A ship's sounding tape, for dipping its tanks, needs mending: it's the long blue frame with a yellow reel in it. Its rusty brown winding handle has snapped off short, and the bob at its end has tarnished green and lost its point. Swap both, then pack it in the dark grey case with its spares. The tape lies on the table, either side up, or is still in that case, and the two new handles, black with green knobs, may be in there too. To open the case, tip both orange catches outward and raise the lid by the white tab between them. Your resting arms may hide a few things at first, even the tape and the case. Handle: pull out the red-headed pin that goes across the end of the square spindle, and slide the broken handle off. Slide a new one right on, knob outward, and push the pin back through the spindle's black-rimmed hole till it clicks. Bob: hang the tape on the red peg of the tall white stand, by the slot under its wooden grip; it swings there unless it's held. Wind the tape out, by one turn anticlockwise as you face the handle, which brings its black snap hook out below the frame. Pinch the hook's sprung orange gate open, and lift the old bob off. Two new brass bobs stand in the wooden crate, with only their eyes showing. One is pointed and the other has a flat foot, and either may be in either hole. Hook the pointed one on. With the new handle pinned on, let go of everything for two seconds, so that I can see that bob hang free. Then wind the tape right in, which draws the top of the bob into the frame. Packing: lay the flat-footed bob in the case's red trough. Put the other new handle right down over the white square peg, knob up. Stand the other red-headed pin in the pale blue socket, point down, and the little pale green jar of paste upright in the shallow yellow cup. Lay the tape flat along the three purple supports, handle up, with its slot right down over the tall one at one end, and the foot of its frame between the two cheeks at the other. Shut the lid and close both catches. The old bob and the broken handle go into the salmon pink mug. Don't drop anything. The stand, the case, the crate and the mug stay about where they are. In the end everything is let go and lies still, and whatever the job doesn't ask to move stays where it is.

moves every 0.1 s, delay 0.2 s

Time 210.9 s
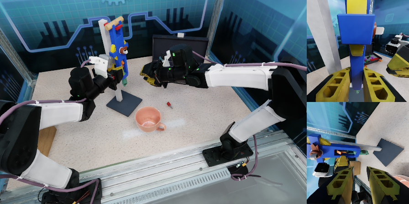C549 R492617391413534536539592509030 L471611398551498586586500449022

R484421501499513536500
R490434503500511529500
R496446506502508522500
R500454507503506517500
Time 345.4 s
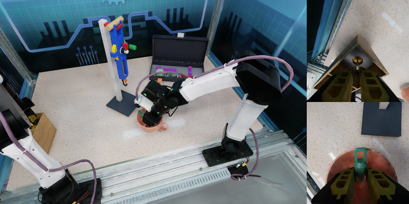C549 R497663367456587520541500591023 L383646351499600501567500575013

hold
hold
R500499500500500500514 L501501500
R500499500500500500507 L501504500
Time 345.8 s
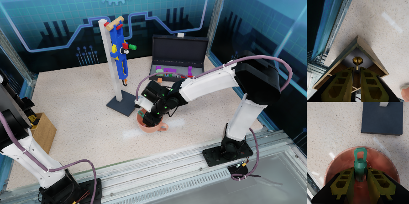C549 R498664367457588520542500591023 L383646351499600501567500575013

R500499500500500500505 L501506500
R503501498 L501506500
R503501498 L500506501
R503501499 L500505501
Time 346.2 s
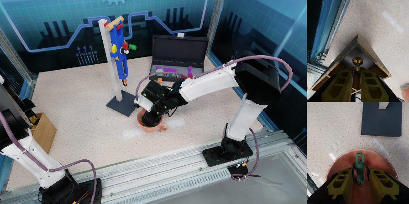C549 R497664367455587521542500591029 L383648351500600500567500575013

R503501499 L499503502
R503501499 L499501502
R503501499
R503501499
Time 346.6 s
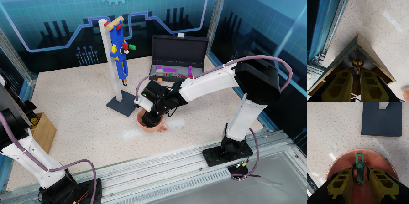C549 R497664367455587521542500591029 L383650351500600500567500575013

R502500499
hold
hold
hold
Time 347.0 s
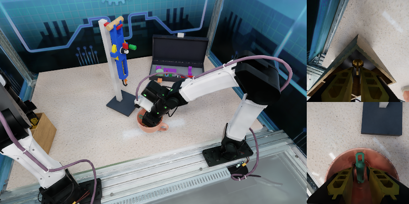C549 R497664367456587520542500591029 L383650351499600500567500575013

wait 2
R502494499 L500499500500500501487
R503488499 L500499500500500501487
R503483498
R502479499
R500475500
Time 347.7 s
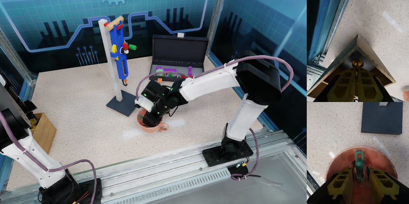C549 R498663367458588520542500591029 L383650351499600501567500575004

R499473500
R499471500
R499471500
R499474500
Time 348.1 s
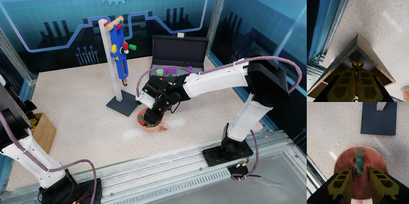C549 R500657366458589520542500591029 L383650351499600501567500575004

R499482500
R499485500
R499486500
R497484500
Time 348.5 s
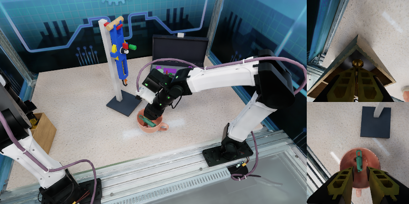C549 R500650366458589520542500591029 L383650351499600501567500575004

R496482501501500504500
R496482501501500504500
R496483501501500503500
R496484501501500503500
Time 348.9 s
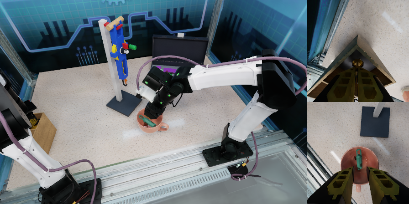C549 R501648366459589519542500591029 L383650351499600501566500575004

R495487501501500503500
R495490501501500503500
R495491501501500503500
R494492501501500504500
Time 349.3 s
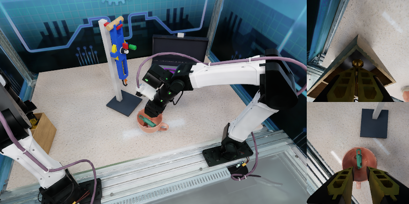C549 R501645366459589519542500591029 L383650351499600501566500575004

R494492502501500504500
R494492502501500504500
R494492502501500504500
R494493502501500504500
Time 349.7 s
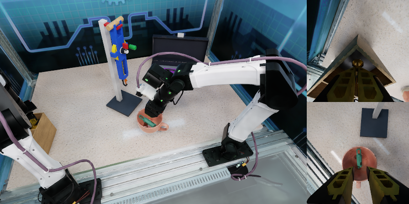C549 R501645366459589519542500591029 L383650351499600501566500575004

R495495502501500503500
R496497502
R496498501
R496498501
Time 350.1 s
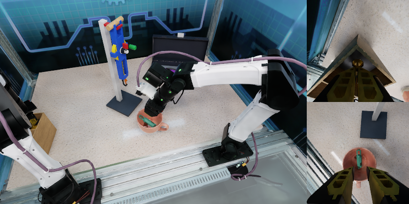C549 R501644366458589520542500591029 L383650351499600501566500575004

R497498501
R498499501
hold
hold
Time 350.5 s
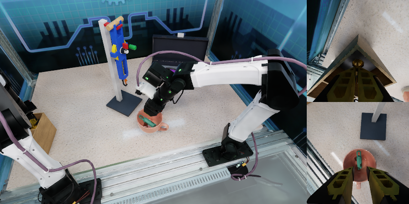C549 R500643366457588520542500591029 L383650351499600500566500575004

hold
hold
R490496500505495504521 L501494501
R480492499509491509521 L501489500
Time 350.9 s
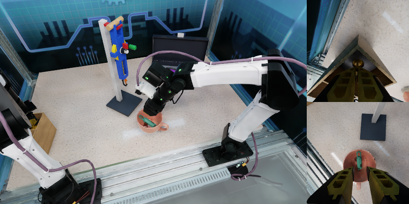C549 R500643366456588520542500591029 L383650351499600500566501575004

R471489499514487513511 L500483500
R469490499516486514500 L500479500
R471494499517485513500 L500472501
R471495500517485513500 L501469500
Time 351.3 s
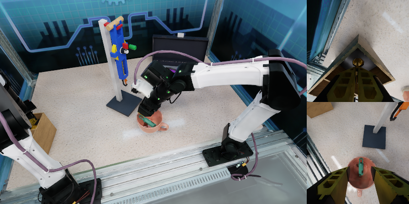C549 R493639366446581523536498593050 L383649351499600501566500575004

R470494501518485514500 L502465499
R468493501519485514500 L502464499
R467494499519484514500 L502464499
R466496498519484514500 L502465498
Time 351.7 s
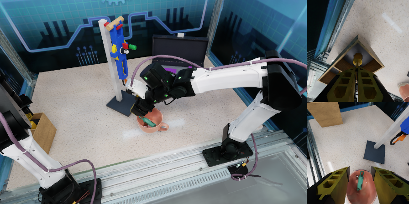C549 R484635366431568526525488596050 L383641351498600501566500575004

R466500497518483513500 L502465498501500500497
R466502496518483513500 L503465497502500500497
R468501496517484512500 L507466493504500502497
R472501496516485511500 L510468491506501504497
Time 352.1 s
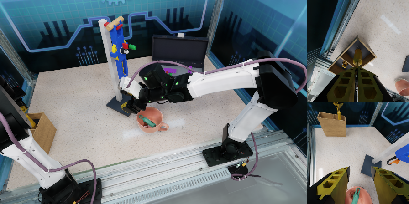C549 R474629367418551527516475596050 L383631352497600503566500575004

R477502496514487510500 L510470490507501505497
R486506496510491506500 L507479494505501503497
R493510497507494503500 L505486496504501502497
R498515498504496499500 L503491498503501501497
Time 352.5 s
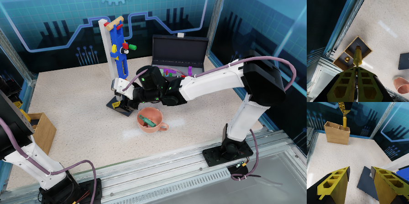C549 R466626366410536522508464593050 L385621349491599510566499575004

R500519498502497498500 L503490498504501502497
R501522498501497496500 L503489498504501502497
R501523498501498496500 L503490498504500502497
R501521498501498496500 L502492498503500501497
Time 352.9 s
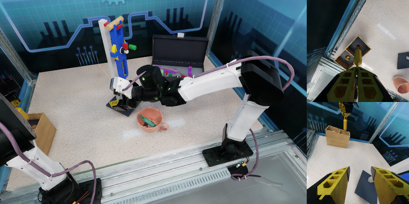C549 R464623366407531521508460591050 L386617348488598513566498575004

R501513499501499497500 L502493499503501501497
R500503500 L501495499
R500498501 L501497500
hold
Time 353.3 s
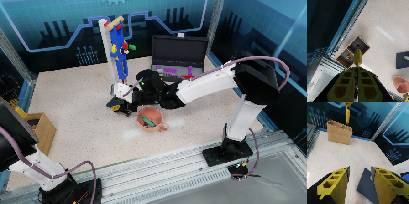C549 R465629365408535520504459591050 L387614347485598516566498575004

hold
hold
hold
L499500502
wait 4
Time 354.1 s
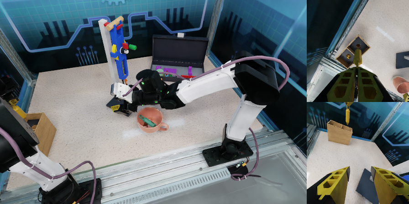C549 R464629365408535520504459591050 L387614346485597516566498575004

L500500502
L500500502
L500500502
hold
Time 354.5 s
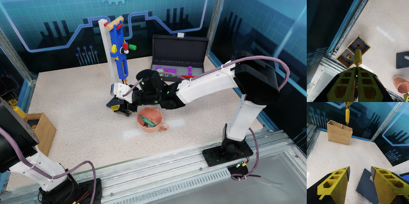C549 R464629365408535520504459591050 L387614346485597516567498574004

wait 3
L509500504
L518500506
L526501508
L532501507
